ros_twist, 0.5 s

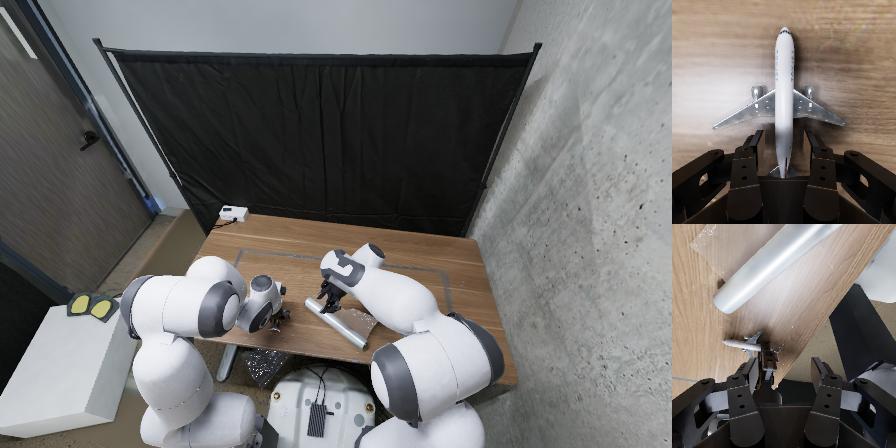R 405 11 191, -17 52 -84, -95 -31 0, 50. L 395 206 28, 7 0 -100, 1 -100 0, 37. Camera -90 -57 1151, 69 4 -72, 9 -100 3

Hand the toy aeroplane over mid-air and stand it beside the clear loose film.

right_twist: {linear: {x: 0.000, y: 0.000, z: 0.000}, angular: {x: 0.00, y: 0.00, z: 0.00}}
right_gripper: {position: 0.050}
left_twist: {linear: {x: 0.001, y: -0.001, z: 0.004}, angular: {x: 0.00, y: 0.00, z: -0.01}}
left_gripper: {position: 0.000}
